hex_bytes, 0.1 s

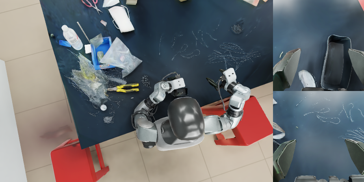R 429 864 232, -43 60 68, 86 3 51, 82. L 271 979 194, 77 62 16, 20 0 -98, 78. Camera 1041, 1 99 17, 100 -1 0

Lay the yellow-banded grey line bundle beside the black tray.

8008008008008008000007D17EA79D84280C7CE0D2
